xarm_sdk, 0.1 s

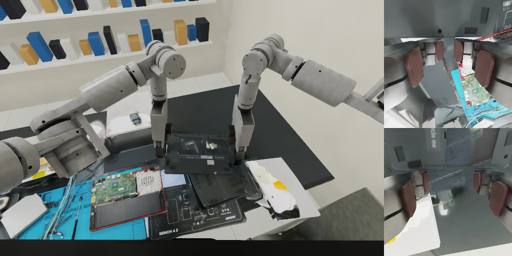R 510 -195 77, 1 -7 -100, 100 -5 1, 97. L 494 134 77, -18 7 -98, -98 3 18, 29. Base. Camera 62 1 786, 64 0 -77, 0 -100 0
right.set_servo_cartesian([509.5, -195.2, 76.6, 179.4, 3.9, 87.2])
right.set_gripper_position(812)
left.set_servo_cartesian([493.8, 134.4, 77.1, 169.7, 3.4, -92.2])
left.set_gripper_position(241)
base.move(0.0, 0.0, 0.0)

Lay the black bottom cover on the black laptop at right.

right.set_servo_cartesian([509.7, -199.0, 77.7, 179.5, 2.9, 87.1])
right.set_gripper_position(809)
left.set_servo_cartesian([493.2, 138.1, 77.2, 170.0, 2.6, -92.2])
left.set_gripper_position(242)
base.move(0.0, 0.0, -0.1)
